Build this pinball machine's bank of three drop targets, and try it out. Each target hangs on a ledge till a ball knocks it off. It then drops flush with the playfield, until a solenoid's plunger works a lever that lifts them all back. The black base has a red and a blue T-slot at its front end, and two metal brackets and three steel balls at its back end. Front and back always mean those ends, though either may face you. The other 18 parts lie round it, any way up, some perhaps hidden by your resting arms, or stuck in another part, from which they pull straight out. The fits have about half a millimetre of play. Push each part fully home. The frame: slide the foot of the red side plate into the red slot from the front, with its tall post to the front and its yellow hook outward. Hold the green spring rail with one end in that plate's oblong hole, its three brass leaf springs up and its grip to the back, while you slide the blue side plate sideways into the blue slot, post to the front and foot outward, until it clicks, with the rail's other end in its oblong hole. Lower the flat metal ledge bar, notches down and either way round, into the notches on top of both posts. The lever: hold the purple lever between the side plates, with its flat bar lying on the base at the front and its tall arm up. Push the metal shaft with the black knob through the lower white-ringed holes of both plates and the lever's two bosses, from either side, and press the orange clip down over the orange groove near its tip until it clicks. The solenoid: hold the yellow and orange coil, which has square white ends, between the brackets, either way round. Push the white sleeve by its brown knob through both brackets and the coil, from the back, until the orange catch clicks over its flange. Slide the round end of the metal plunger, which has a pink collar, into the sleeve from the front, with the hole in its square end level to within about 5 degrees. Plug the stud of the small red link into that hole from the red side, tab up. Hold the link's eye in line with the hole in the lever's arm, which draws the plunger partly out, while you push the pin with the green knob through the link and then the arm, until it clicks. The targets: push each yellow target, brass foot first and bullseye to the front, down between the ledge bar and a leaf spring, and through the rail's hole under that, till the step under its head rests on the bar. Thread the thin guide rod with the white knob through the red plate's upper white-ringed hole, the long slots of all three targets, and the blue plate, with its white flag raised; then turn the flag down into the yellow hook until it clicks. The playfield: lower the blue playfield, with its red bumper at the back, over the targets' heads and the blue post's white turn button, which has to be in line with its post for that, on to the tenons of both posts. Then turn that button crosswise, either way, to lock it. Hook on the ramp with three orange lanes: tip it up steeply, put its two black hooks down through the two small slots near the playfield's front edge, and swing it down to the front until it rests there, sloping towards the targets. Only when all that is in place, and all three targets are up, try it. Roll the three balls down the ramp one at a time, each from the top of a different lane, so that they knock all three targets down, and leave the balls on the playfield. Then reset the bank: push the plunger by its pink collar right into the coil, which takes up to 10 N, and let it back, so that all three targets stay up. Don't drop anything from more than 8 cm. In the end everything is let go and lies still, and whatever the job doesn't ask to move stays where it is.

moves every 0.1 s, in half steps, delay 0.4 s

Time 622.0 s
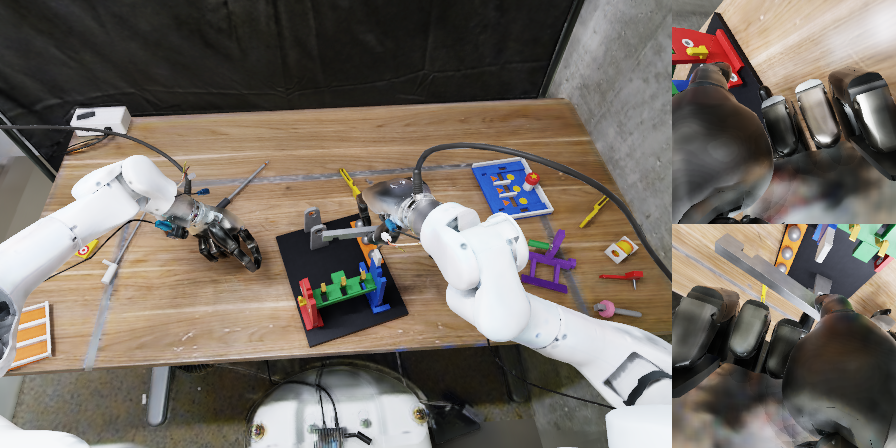C557 R511658349482598506510508401008e605644290 L457695354551548429499583555036e397613287

R480514480501496492494e469424569
R488510495507496493494
R489520493504498496494
R489530487
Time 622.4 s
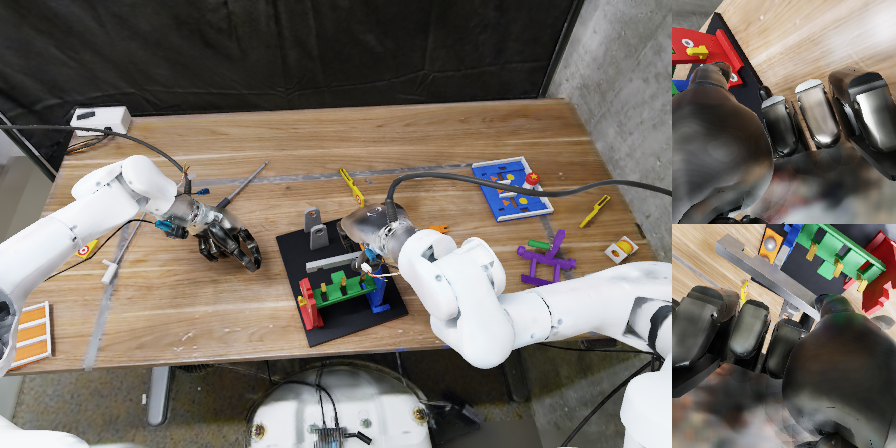C557 R505665339487599502519504402008e605627307 L457695354551548429499583555036e397613287

R491524489
R493514493
R495510493500500498494
R494510495
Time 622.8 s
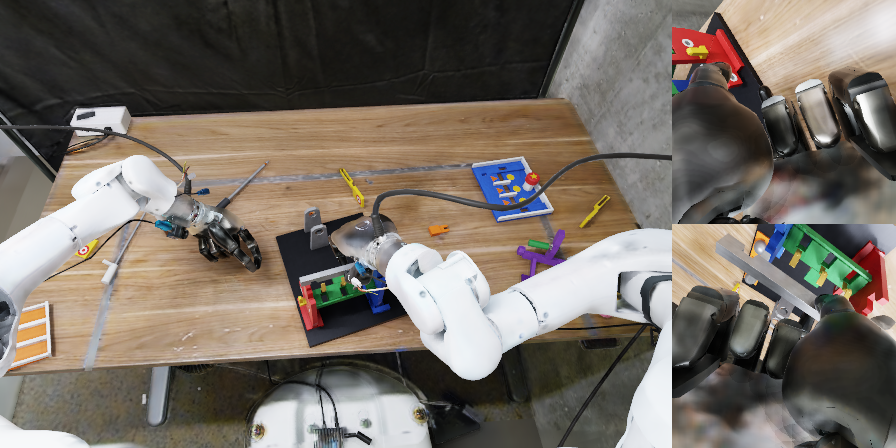C557 R503669337490599503520505402008e602623312 L457695354551548429499583555036e397613287

R494510495
R494510495
R494512495502500498494
R494510495
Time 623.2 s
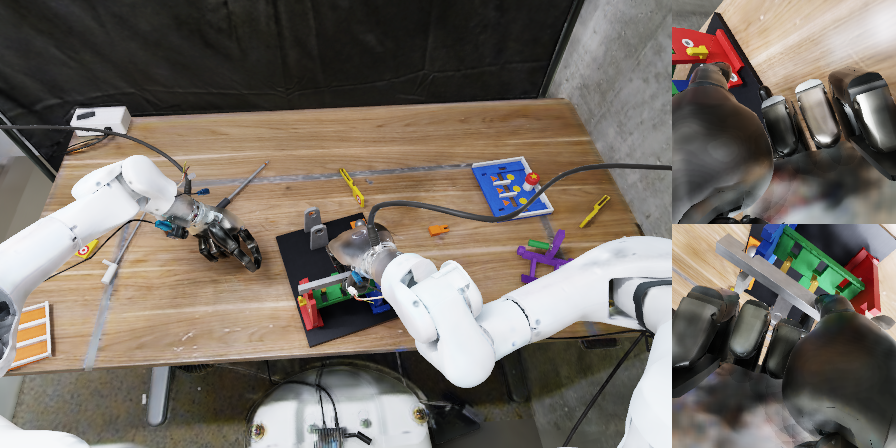C557 R502672336490599503521505402008e601626311 L457695354551548429499583555036e397613287

R494504497
R496498500
R498496502
R498496502
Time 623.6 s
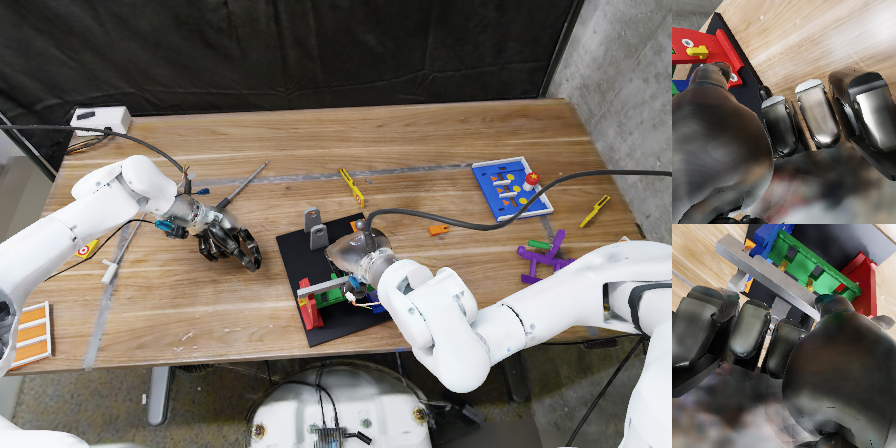C557 R502675335491600503521505402008e600627310 L457695354551548429499583555036e397613287

R498496502
R498496502
R498496502
hold
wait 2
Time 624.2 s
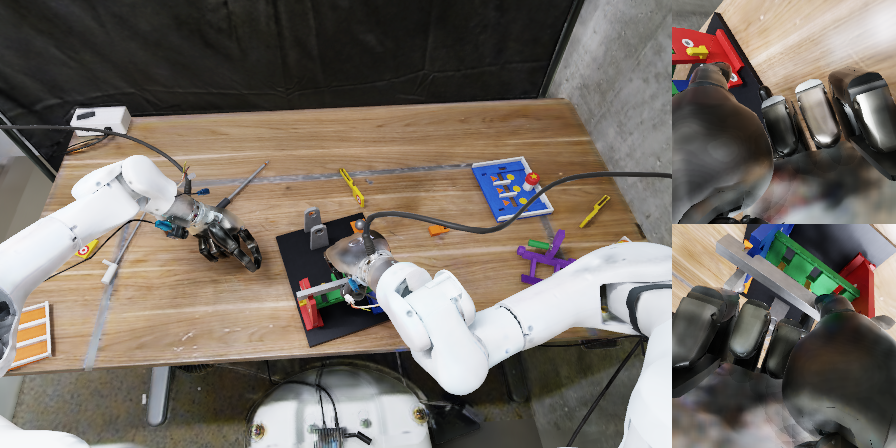C557 R502675335491600503521505402008e600628310 L457695354551548429499583555036e397613287

hold
R500504502
R502510502500498498494
R502516500e513526473
R506518499e515536465
R506516499
R506518499
R504518500e509530471
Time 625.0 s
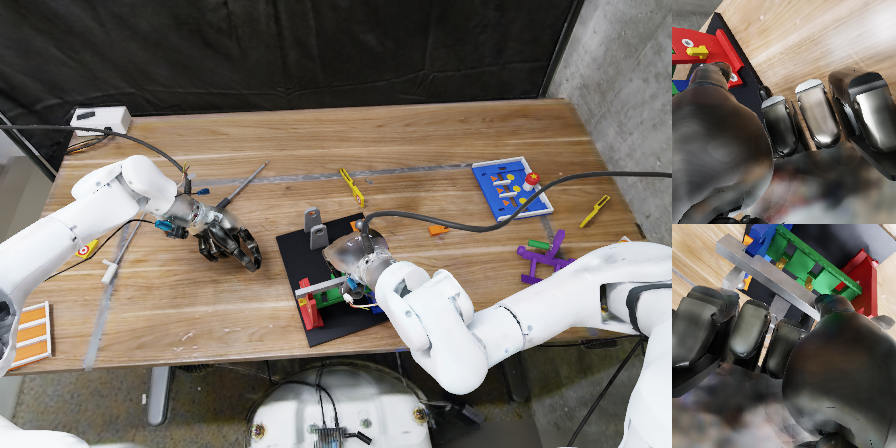C557 R501676336492600504523506403008e600629309 L457695354551548429499583555036e397613287

R504516500e509536465
R500500500500500500494
R500500500
hold
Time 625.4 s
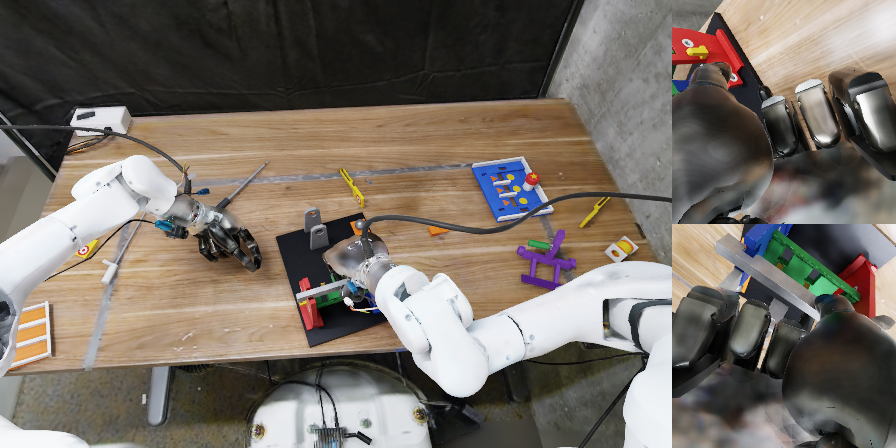C557 R501678335491600504523506403008e602633305 L457695354551548429499583555036e397613287

hold
hold
hold
hold
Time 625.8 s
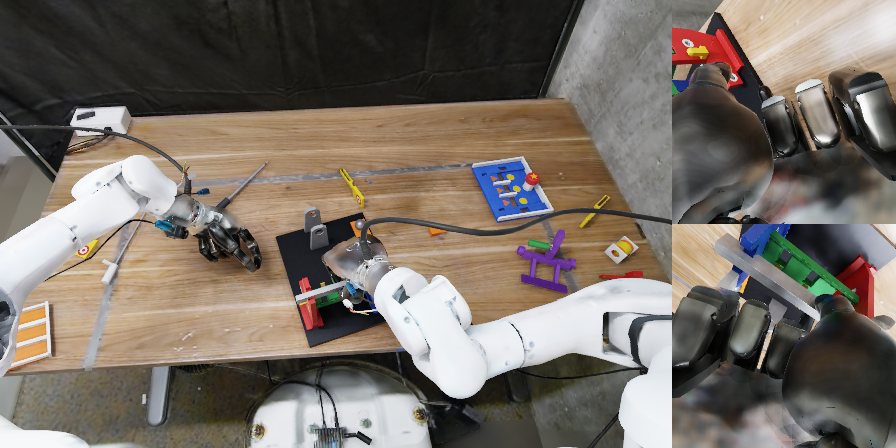C557 R501679335491600504523506403008e603637302 L457695354551548429499583555036e397613287

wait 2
R504504502
R506508503498502500494
R508512501
R506514503e511520471
R504514500e511524469
R504516500
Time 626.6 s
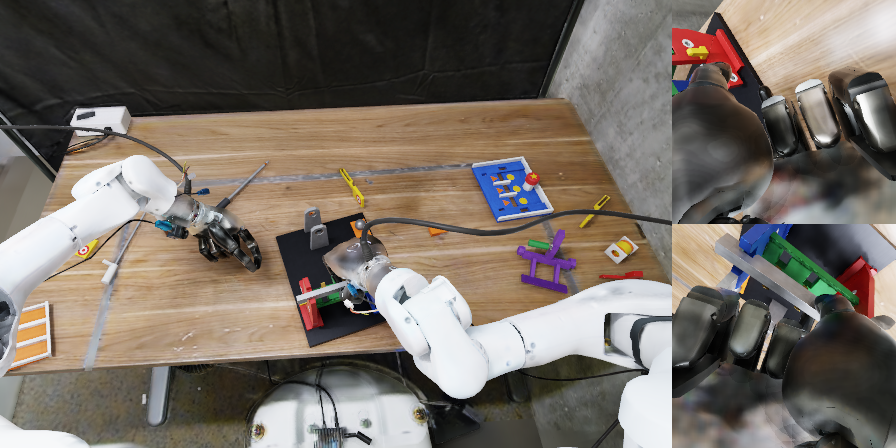C557 R502680336491600503523505403008e603638300 L457695354551548429499583555036e397613287

R502514500
R504514500
R504514500e506514478
R500500500500500500494
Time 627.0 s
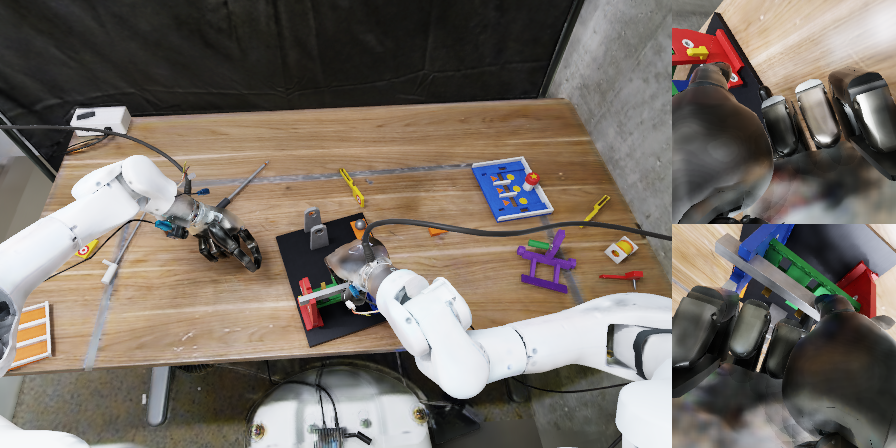C557 R502682336491600503523505403008e604640297 L457695354551548429499583555036e397613287

R500500500
hold
hold
hold
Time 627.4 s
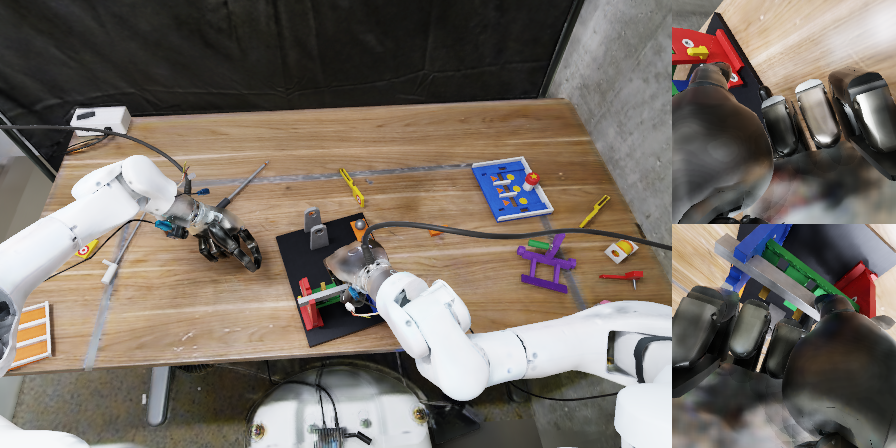C557 R502683336491600504523506403008e605641295 L457695354551548429499583555036e397613287

R500504500
R500508500496500502494
R500510500
R500500500500500500494
hold
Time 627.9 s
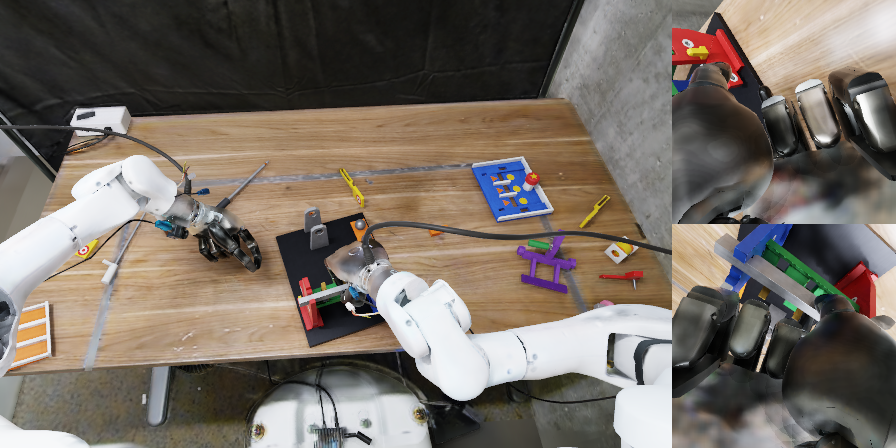C557 R502683336491599504523506403008e605642294 L457695354551548429499583555036e397613287

hold
hold
hold
R498504500496500502494
